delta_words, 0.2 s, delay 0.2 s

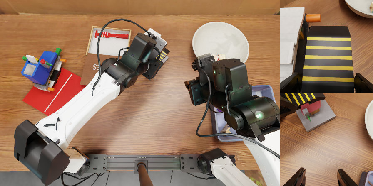R 179 543 208, -22 78 58, 94 1 34, 38. L 52 593 318, 41 72 56, 79 3 -62, 55. Camera 816, 1 95 30, 100 -1 0

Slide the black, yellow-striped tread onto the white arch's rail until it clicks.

R right 0 close 1 L right 4 up 11 away 2 tipaway 1 tipright 2 close 41
